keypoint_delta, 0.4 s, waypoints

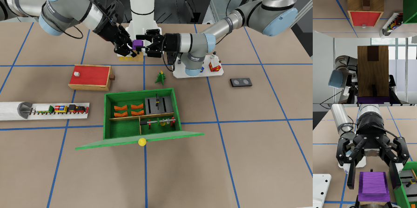R -78 461 471, 64 76 4, 5 1 -100, 45. L -58 420 471, -100 0 -6, 6 0 -100, 64. Camera 707, 4 91 42, 100 -5 0

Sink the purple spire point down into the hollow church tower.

R499505484500502461496501542 L518499501499502496499501505
